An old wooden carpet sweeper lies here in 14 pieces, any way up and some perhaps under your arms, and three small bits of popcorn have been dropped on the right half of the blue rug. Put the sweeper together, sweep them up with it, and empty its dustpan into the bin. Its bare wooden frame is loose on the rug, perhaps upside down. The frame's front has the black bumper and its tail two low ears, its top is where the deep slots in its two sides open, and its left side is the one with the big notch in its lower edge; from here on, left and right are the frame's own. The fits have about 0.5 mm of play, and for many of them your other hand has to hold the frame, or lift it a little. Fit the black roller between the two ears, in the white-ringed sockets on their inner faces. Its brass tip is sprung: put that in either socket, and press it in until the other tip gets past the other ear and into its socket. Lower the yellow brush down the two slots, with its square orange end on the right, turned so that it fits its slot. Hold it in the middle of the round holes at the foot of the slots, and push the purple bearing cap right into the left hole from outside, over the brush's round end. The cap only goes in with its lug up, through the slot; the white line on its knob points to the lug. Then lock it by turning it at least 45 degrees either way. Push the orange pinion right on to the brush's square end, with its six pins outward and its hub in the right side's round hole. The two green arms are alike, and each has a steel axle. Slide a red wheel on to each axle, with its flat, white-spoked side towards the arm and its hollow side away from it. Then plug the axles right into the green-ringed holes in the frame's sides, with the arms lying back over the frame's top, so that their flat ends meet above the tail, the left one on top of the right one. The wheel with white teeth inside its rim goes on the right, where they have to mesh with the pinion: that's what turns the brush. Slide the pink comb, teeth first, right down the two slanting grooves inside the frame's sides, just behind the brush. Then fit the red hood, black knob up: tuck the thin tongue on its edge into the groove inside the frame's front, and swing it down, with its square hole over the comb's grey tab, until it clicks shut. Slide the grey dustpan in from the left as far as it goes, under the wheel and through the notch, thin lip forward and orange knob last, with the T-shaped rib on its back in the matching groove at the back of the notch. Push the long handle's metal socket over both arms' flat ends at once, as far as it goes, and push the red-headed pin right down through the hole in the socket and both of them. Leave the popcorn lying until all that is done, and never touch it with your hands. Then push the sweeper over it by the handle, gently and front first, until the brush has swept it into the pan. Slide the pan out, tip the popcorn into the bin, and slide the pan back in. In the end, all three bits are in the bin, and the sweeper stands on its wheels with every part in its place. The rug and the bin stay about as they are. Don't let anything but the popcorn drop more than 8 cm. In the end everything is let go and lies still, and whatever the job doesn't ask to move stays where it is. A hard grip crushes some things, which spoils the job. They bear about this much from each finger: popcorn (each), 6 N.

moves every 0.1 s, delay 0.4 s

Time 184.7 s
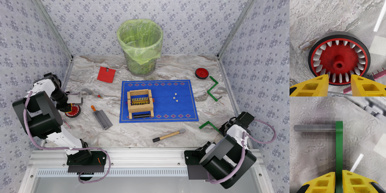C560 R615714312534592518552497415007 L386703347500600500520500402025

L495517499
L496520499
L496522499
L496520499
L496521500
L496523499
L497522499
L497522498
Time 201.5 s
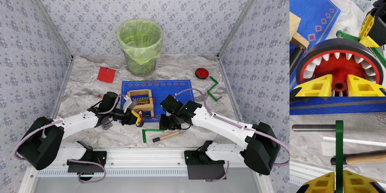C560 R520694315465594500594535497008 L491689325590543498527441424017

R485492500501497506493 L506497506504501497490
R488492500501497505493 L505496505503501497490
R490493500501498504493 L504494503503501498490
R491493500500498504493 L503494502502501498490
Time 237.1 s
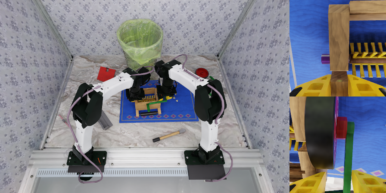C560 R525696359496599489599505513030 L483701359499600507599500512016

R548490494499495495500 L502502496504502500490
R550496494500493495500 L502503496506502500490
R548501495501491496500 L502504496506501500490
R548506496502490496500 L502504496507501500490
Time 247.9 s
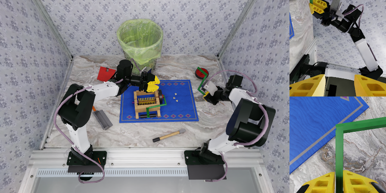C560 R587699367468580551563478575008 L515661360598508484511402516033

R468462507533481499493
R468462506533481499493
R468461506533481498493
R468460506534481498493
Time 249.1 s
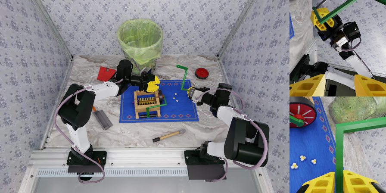C560 R558683366434535567528429565008 L515661360598508484511402516033

R470466497531484500493
R471465496531484500493
R472465495530485501493
R481472497523490501493
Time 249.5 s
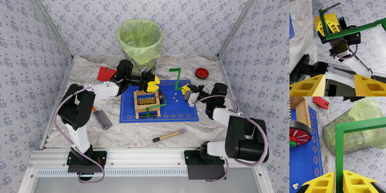C560 R548675366422518560517414548008 L515661360598508484511402516033

R484475499519494501493
R485475502515497500493
R488480503512498500493
R490483506509500500493
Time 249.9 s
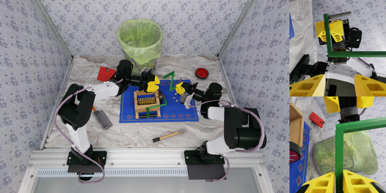C560 R538670365413505549512406531008 L515661360598508484511402516033

R493483510508503501493
R492484511508503501493
R496485512507504501493
R498485514507506501493
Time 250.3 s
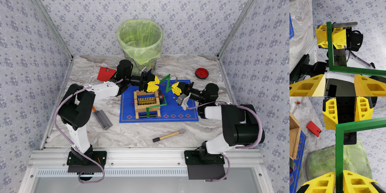C560 R533668363410501543510403524008 L515661360598508484511402516033

R498484514507506501493
R495484514507506501493
R495484515507506501493
R498486515506506500493
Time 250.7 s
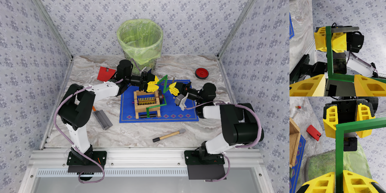C560 R529667362408500540509403523008 L515661360598508484511402516033

R502487514506507500493
R504488514505507500493
R504489512505506500493
R503489512505506500493
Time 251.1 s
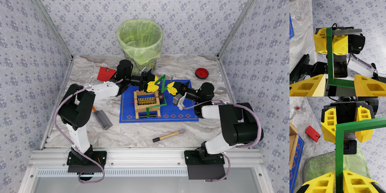C560 R527667362408500539509403522008 L515661360598508484511402516033

R503489512505506500493
R503490510505505500493
R502493506504503500493
R501495503
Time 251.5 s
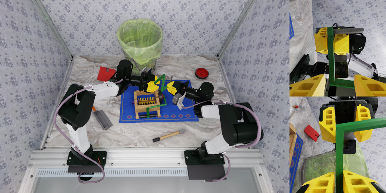C560 R527666363409500540510403521008 L515661360598508484511402516033

R501496501
R500497500
R500497499
R500498499
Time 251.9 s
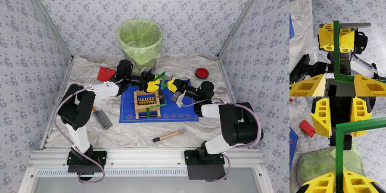C560 R527664366410498544510402518008 L515661360598508484511402516033

R500498499
R500498499
R500498499
R500498499
R500498499
R500498499
R500498499
R500498499
R500498499 L507501498500501500493
L512501496500502500493
L515502496
L518502496
L518504498
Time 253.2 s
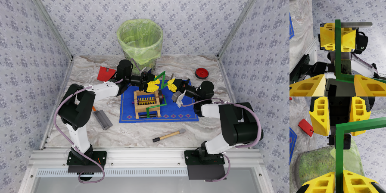C560 R527664366411498545511402517008 L515661360598508484511402516031

L516505500
L515505501499501500500
L512503501
L511503501
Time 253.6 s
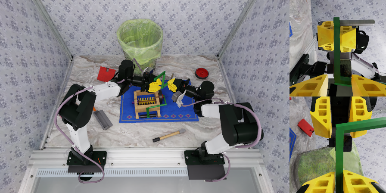C560 R527663366411498545511402516008 L518660358598508482511402515026

L510503500
L510503500
L511502500
L510502499500501499494
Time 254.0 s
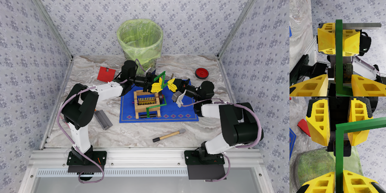C560 R527663366411498545511402516008 L521661358598509482512402515026

L509502499500501499494
L507502499
L507502499
L507502499
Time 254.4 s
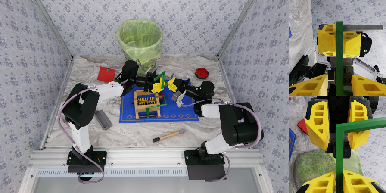C560 R527663366411498545511402516008 L522661358598509482512402516025

L506501499
L504499499
L502497500
L501497500
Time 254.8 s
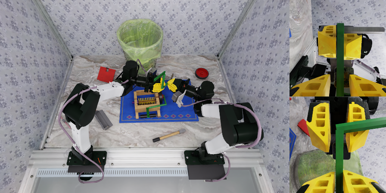C560 R527663366410498544511402516008 L523662358598509482512402517021

hold
hold
L499501499499500500480
L499501499499500500480
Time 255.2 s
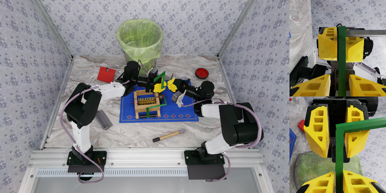C560 R527663366410498544510402516008 L524662359598508482511402516021

L499502499499500501493
L499501499499500500493
L499501499499500500493
hold
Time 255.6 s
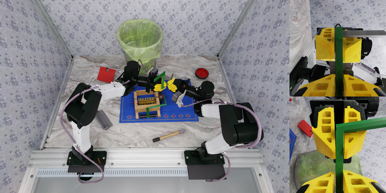C560 R527663365410498544510402516008 L524662359598508482511402515008

hold
hold
hold
L499502499
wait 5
R500501501499501500516
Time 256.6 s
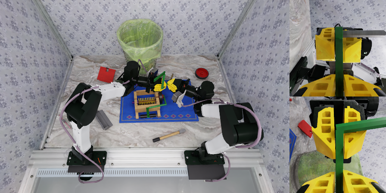C560 R527663365410498544510402516008 L524662359598508482510402516008

R500501501499501500516
R501501501499501500513
hold
hold
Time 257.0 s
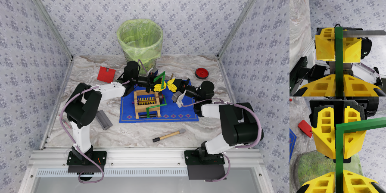C560 R527663365410498544510402516008 L524662359598507482510402516008

hold
hold
R500502499
R502501499
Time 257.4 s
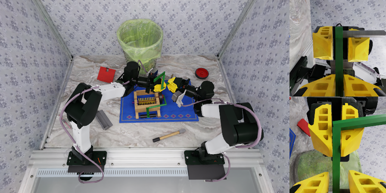C560 R527663366411497545511402516022 L524662358598508482511402517008

R504501500
R507501497
R511501495500499500500
R521502490
R529504485499499500500
R530505494494503502500
R524504504490505503500
R519507517485508505500
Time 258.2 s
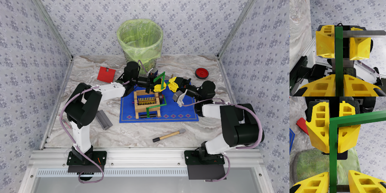C560 R529663366411497546511402515022 L524662358598508482511402516008

R520509526481512506500
R523508534479516506500
R526510538477519507500 L500498501
R527513539476520507500 L500498501
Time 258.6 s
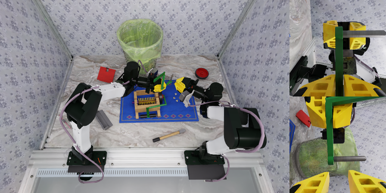C560 R538663367415498552513403519022 L524662358598508482511402517008

R528515538476520507500 L500498501
R528517538475521507505 L500498501
R529520537475521507505 L500498501
R530524536474521507500 L500498501
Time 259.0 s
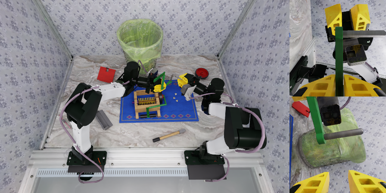C560 R544664375422504563521408532022 L524662358598508482511402517008

R530526534473521508500 L500498501
R531526533474521508500
R530526531474521508500
R530526529475521507500
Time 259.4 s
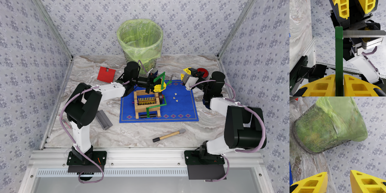C560 R550664385434512575533416543026 L524662358598508482511402517008

R530526528475521507500
R530527526475521507505
R531528524475522507505
R531529522475522508500
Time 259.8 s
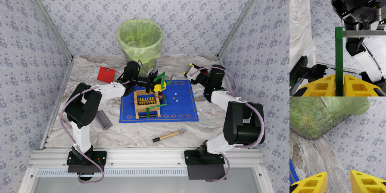C560 R557667395448526582547429552026 L524662358598508482511402516008

R531530520475521508500
R531530518475521508500
R530531517475521507500
R529531514475521507500
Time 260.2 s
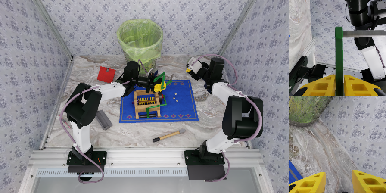C560 R564671403463540584561443555031 L524662358598508482511402516008

R529532512475521507500
R530534510475521508500
R530535508475522508500
R529536506475522507500
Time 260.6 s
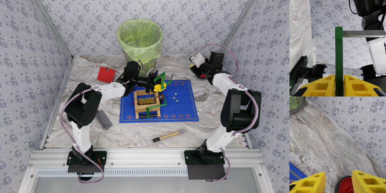C560 R572675409476556580575458551031 L524662358598508482511402517008

R528536504475521507500
R528536503475521507500
R529537501475521508500
R528538498474521508500
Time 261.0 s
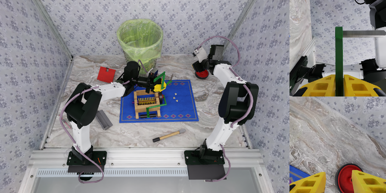C560 R579679415487569571586472543031 L524662358598508482511402517008

R527540495473521508500
R526540493473521507500
R524540490473520507500
R517536486478515506500
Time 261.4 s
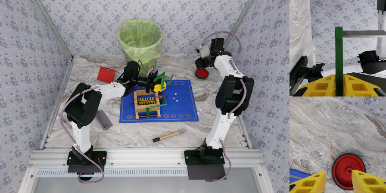C560 R587684419495581558594484530031 L524662358598508482511402517008

R514537483480513506500
R512536482481511505500
R511533489485509504500
R509535490487507503500
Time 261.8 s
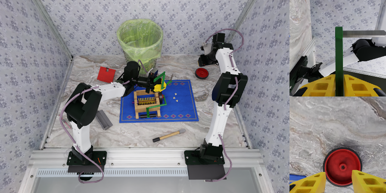C560 R594689422500590544599494514031 L524662358598508482511402517008

R506535487488505503500
R505532490491503502500
R505530494493503502500
R506531496494502502500
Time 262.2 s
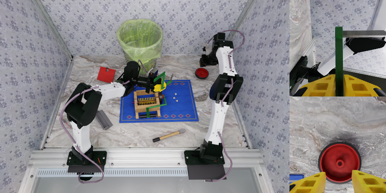C560 R597693421500594534600498505031 L524662358598508482511402517008

R506533496494502502500
R505533496494502502500
R505533496494502502500
R505531497495502501500
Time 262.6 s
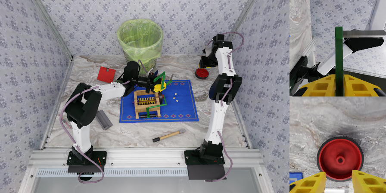C560 R597695420500595531600499503031 L524662358598508482511402517008

R505529498495502501500
R505528498495501501500
R505522499496501501500
R504513500
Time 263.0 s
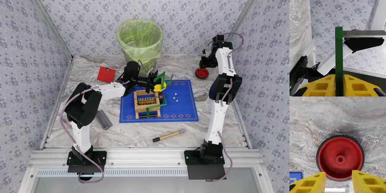C560 R597696419500596529600499503031 L524662358598508482511402517008

R502502501
R500494503
R499492503
R499492503
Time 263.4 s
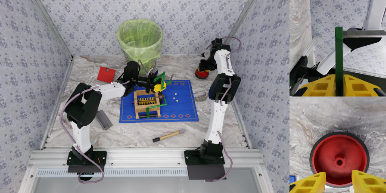C560 R598704418499597524600500501031 L524662358598508482511402517008

R499494502
R499496501
R499498499
R498499499
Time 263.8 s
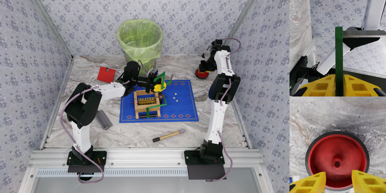C560 R598705418499597524600500501031 L524662358598508482511402517008

R498500498
R498499498
R496506500
R494511501
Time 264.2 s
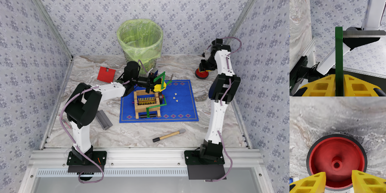C560 R599704419500597525600500501031 L524662358598508482511402517008

R493513502500499500500
R494516502
R495514503
R496508504
R496508504
R495510503
R495509502
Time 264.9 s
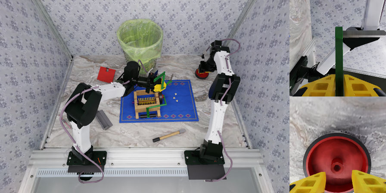C560 R598707419499597524600500501031 L524662358598508482511402516008

R495507502
R495506501
R495505500
R495505500
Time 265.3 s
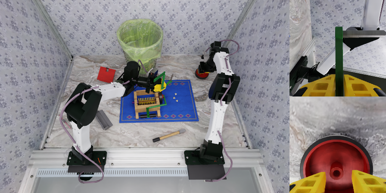C560 R599709420500597525600500501031 L524662358598508482511402516008

R495504500
R497503502
R498503502
R500503501
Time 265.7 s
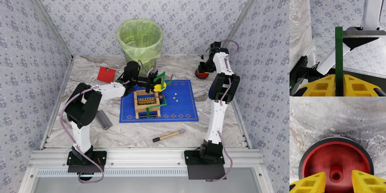C560 R598710420500597525600500501031 L524662358598508482511402516008

R501503500
R501503499
hold
hold
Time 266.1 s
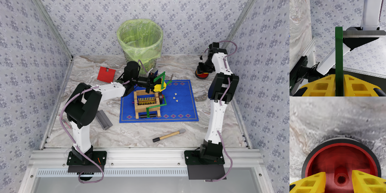C560 R597711420499597526600500501031 L524662358598508482511402516008

R501499500500500500469
R501500499500500500469
R501500499500500500485
R501500499500500500484
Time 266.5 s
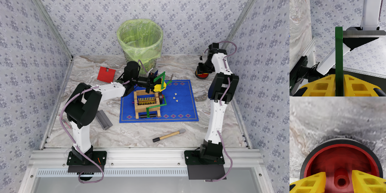C560 R597712420499597526600500501031 L524662358598508482511402516008

R501500499500500500484
hold
hold
hold
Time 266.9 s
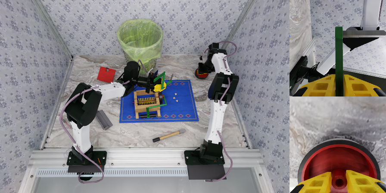C560 R597712420500597526600500501017 L524662358598508482511402516008

hold
R499486494 L495507489503497505493
R497472488 L490514478506494510493
R494463477500501503490 L487520469508491515493
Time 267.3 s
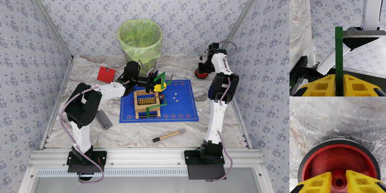C560 R597712420500597526600500501017 L524662358598508482511402516008

R493454470500502507490 L487521464510490517493
R493453475502502507490 L491519472510491515493
R488456479504502510490 L491528474510489518493
R485466475503502513490 L491535475510487521493
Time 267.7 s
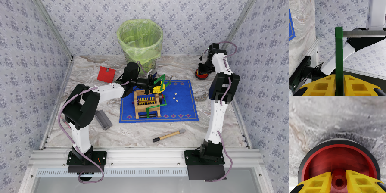C560 R597711418499597524600500501017 L522665356598513484515402515008

R482474469501502515490 L493539471511486523493
R482473472503502516490 L495537471512485524493
R481469476505503517490 L498536477513484524493
R480467477506503517490 L499537482514483524493
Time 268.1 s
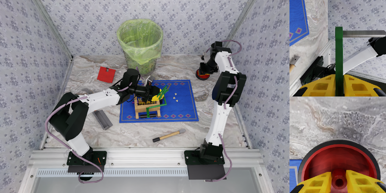C560 R594702409495597523600505501017 L520668346596528493528404507008

R479468477506503517490 L502536488514482524493
R478469476505503517490 L503536491514482524493
R478471475505503518490 L504532496513482522493
R478472475505503518490 L506528502512483520493
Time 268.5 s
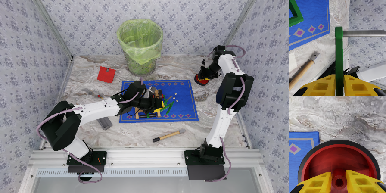C560 R588698397484597519599517498017 L522677334588548505548412501008

R478473474505502518490 L508525507510484517493
R478472475505502518490 L506522508508485515493
R477473475504502519490 L504520507507486513493
R477473474504502519490 L504518506506487511493
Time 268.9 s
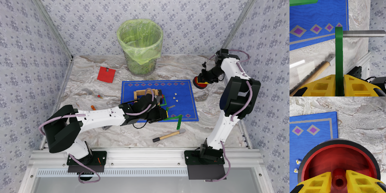C560 R582694386472594520595530496017 L526686327575563519565424496008

R476474473504502519490 L504517505506488511493
R476475471503503519490 L504517504506489510493
R475475472503503520490 L501513504505491508493
R476475472503503520490 L497511505503492506493
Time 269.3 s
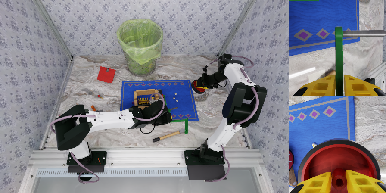C560 R577690376460589521590542494017 L530691326564571530575434496008

R476475472503502520490 L494508505502493504493
R475475471503502520490 L495507505502494503493
R474476469502502521490 L496507505502495503493
R472477465502502522490 L496507504502495503493
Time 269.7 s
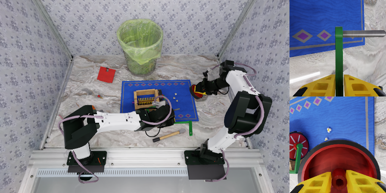C560 R571686365449583521584554492017 L533693326558574535579439497008

R471477463501503523490 L497507503501496502493
R471480464500503523490 L498505502501497501493
R473483469500502522490 L499502501
R480485479500502518490
